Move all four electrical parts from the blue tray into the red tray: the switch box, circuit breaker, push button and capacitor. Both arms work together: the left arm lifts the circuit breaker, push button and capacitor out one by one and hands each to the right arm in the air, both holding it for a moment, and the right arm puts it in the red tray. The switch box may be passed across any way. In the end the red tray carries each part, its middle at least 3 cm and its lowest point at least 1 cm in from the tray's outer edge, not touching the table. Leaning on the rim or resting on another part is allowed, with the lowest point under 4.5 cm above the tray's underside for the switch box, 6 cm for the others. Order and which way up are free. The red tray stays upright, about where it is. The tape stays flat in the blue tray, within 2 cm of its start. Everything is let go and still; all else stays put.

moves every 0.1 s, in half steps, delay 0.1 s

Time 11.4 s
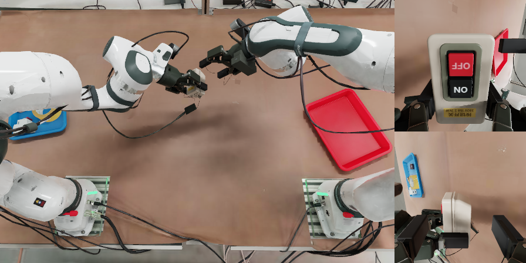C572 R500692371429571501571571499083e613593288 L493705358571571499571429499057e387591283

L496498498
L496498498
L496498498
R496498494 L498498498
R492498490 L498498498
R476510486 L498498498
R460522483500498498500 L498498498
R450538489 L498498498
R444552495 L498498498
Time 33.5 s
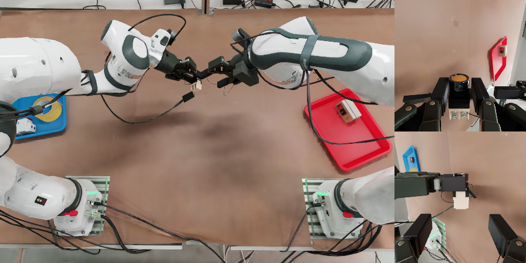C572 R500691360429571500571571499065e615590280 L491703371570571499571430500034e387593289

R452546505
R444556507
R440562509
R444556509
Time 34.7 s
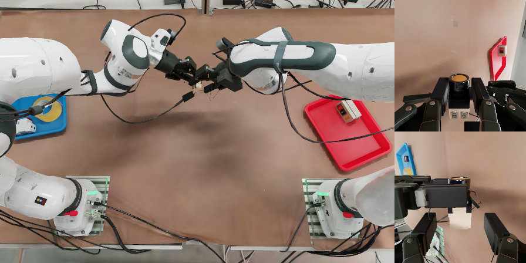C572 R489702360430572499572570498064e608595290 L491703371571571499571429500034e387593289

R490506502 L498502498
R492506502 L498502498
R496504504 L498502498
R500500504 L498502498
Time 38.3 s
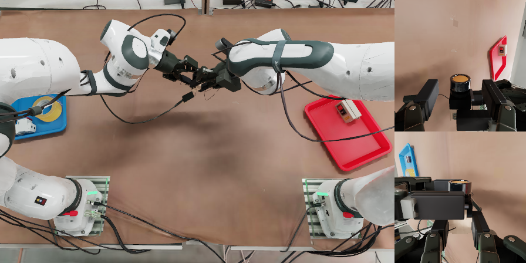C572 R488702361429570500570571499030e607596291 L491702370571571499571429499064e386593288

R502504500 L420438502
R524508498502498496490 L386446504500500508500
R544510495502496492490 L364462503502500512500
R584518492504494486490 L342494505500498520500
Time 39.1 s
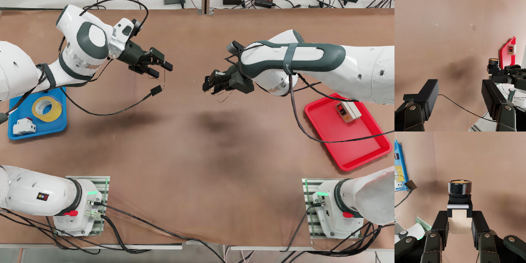C572 R506707359435576499576564503030e613592284 L453697374563578500578437499064e377588275

R677528472511488470490 L312540516497496528500
R677530472511486470490 L314538514499498526500
R675530474509486470490 L314538514499500526500
R673528476509486472490 L314538514499500526500
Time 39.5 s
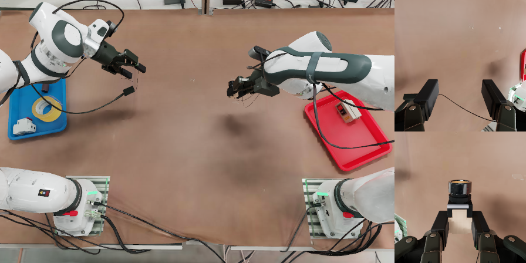C572 R528712356444583499583555509030e619589276 L429703376554584500584446501064e374587273

R672528478509486472490 L312538516499500526500
R672526480509486472490 L314538518499500526500
R672526480509486470490 L314538518499502526500
R670524480509486470490 L314542520499502526500
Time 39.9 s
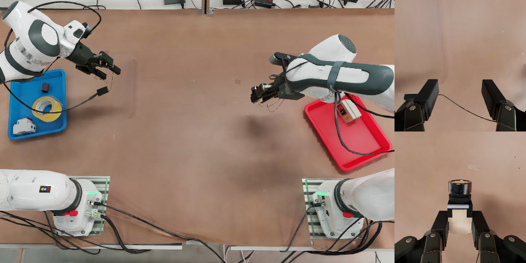C572 R553717353455589499588545515030e625587268 L401708378543590500590457502064e371587274

R670522482509486470490 L313546524499502526500
R668522481509486472490 L313550528497502526500
R670522484509486472490 L311552534497502528500
R670522484509484472490 L309552542499502528500
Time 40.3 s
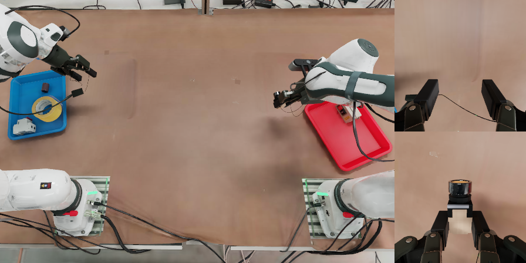C572 R580723350468595499592531522030e628587259 L371714378531595500595469503064e367588276

R670522484507484470490 L307552548499502528500
R670520484507484470490 L305554550499502528500
R668520485507484470490 L303554550499502528500
R668520487507484472490 L303554550499502528500
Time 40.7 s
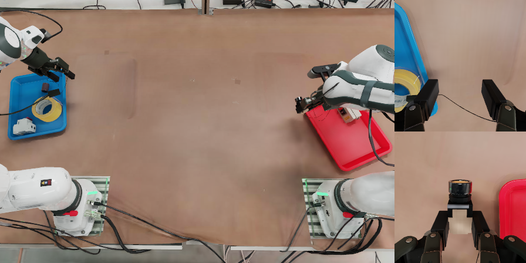C572 R602727347479598499594520528030e629587255 L347719380520598500598480504064e364589283

R668520489507484472490 L301556550499502528500
R662518493507486472490 L311554548499502528500
R654518497507486472490 L317552546499502526500
R620512502506488478490 L355542541500502522500
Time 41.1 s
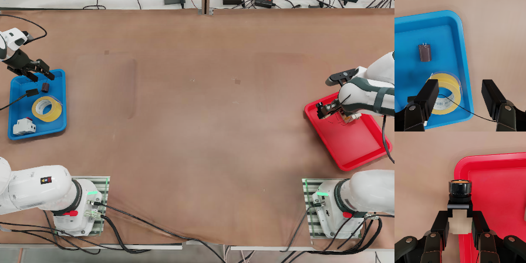C572 R625732343491600498594510534030e629587253 L320725383509600500599491505064e358593292

R590508506506488482490 L387534538500504518500
R556502511506490486490 L427524533500504514500
R534498515506492490490 L455516529500506510500
R520496518506494492490 L471510525500504508500
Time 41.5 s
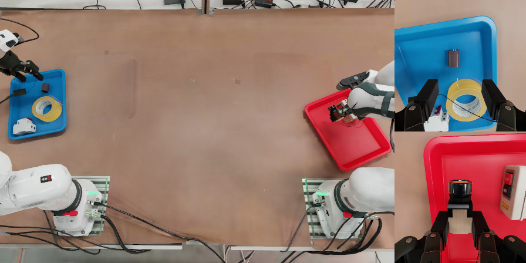C572 R637734341497600498593504537030e629587254 L306729386503600500600497506064e355596298

R516496518506494492490 L476508522500504508500
R516496518506494492490 L476508520500504506500
R516496518506494492490 L478510518500504506500
R514496514504496494490 L480510518500504506500
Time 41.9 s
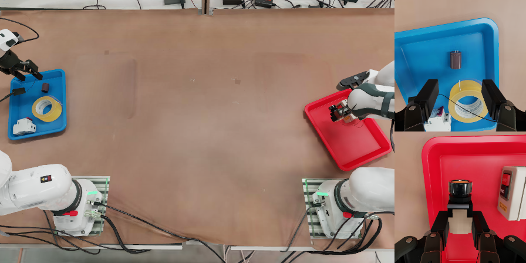C572 R638733342498600499592502539030e629587254 L305729387502600500600499504064e354597299

R510498508 L484510514
R506500504 L492508508
R502500502 L498504504
hold
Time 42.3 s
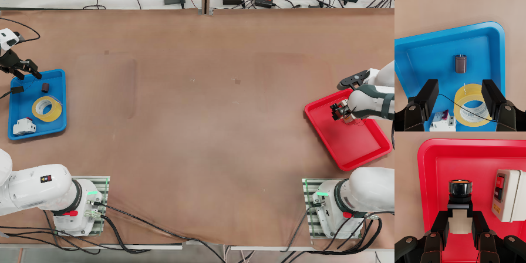C572 R640733343500600501592500540030e629587254 L303731389499600499600501503064e354598301

L502496498
L502494496
L502494496
L504494496
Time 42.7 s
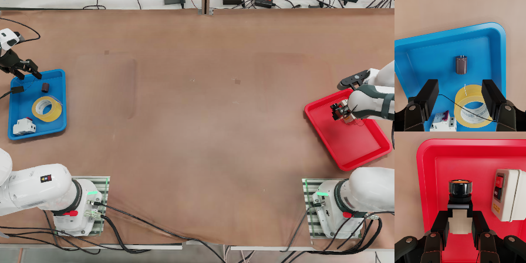C572 R640733343500600501592500539030e629587254 L303731389499600499600501503064e354599301

L504494496
L504494496
L504494496
L504496496
L504496496
L504498494
L504500494
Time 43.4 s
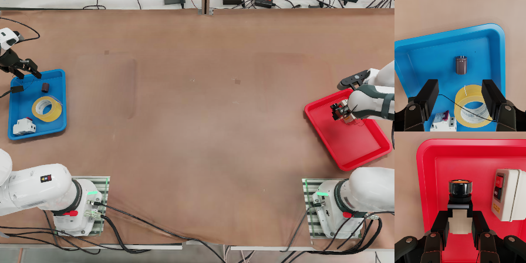C572 R640733343500600501592500539030e629587254 L303730389499600500600501503064e354598301

L504502494
L502502494
L502502496
hold
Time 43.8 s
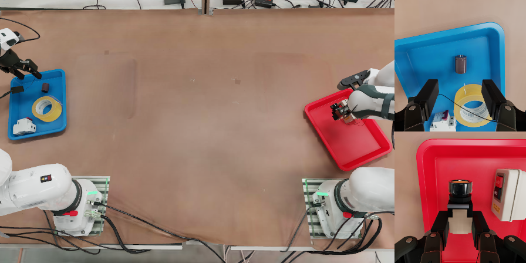C572 R640733343500600501592500539030e629587254 L303730389500600500600500503064e354598301

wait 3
R498512502 L498512504
R498524504 L498524506
R500548504 L496548508
R500568504 L496572510
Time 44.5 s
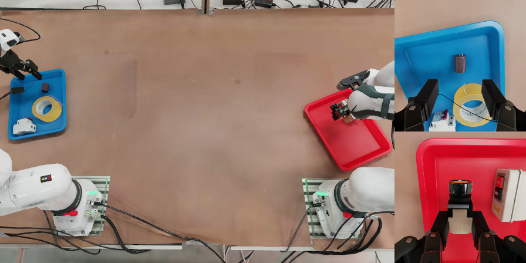C572 R640734343500600501592500539030e629587257 L304731388500600499600500503064e354599302

R500582502 L494590512
R500588498 L494602514
R500582496 L494602514
R502574496 L494596516
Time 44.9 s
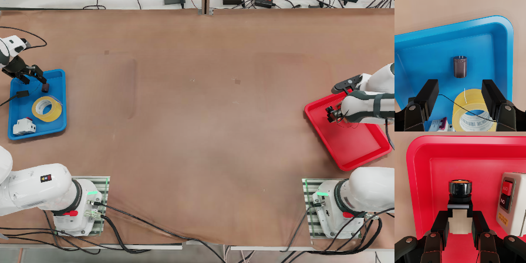C572 R639745344500600501592500540030e631587269 L303742387498600499600502502064e352602306

R502558498 L494582516
R506546502 L496570518504496496500
R508528504 L498554516504496496500
R510516504 L500542514504498496500
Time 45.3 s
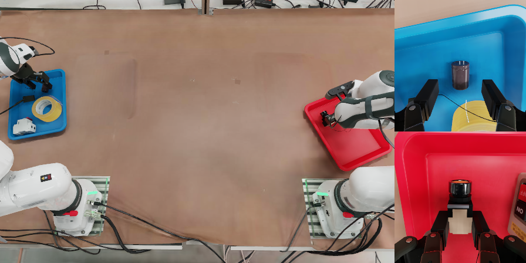C572 R638753343500600500592500540030e633589279 L303751387498600498600502502064e351605310

R510506502 L500530514504498496500
R510502502 L500522514504498496500
R508500502 L498518514504498496500
R508500502 L498518514504498496500
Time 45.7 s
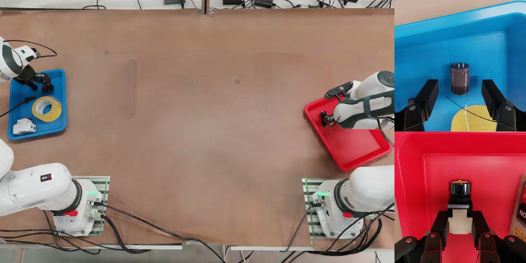C572 R638754343500600499592500540030e633589282 L304753387498600498600502503064e350606312

R508500500 L498518514504498496500
R508500500 L498518514504498496500
R506500498 L498518512
L496514510
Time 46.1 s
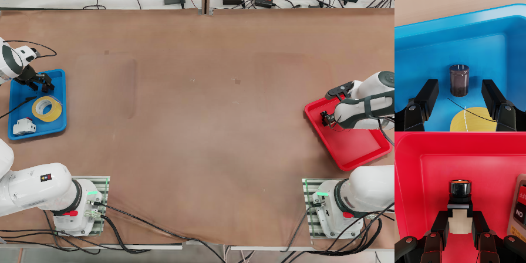C572 R640754344500600500592500539030e634589282 L304754387499600500600501504064e350607312

L496508510
L496502508
L498498506
L500496502
